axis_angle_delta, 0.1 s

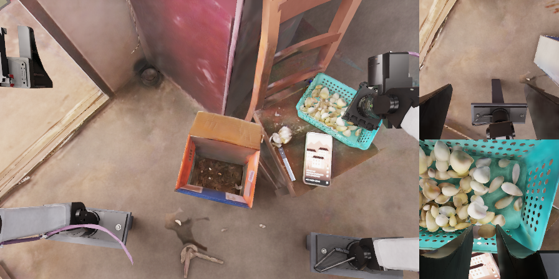R 352 -335 74, 39 -19 -90, -41 -91 2, 26. L 280 407 308, 46 0 -89, 1 -100 1, 87. Camera 67 -1 735, 27 7 -96, 10 -99 -4

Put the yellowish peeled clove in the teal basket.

right position: -0.5 -1.6 0.0; rotation: 0.08 -0.11 0.99 6.7; gripper: 1.9
left position: 0.0 0.0 0.0; rotation: -0.06 -1.00 -0.06 0.1
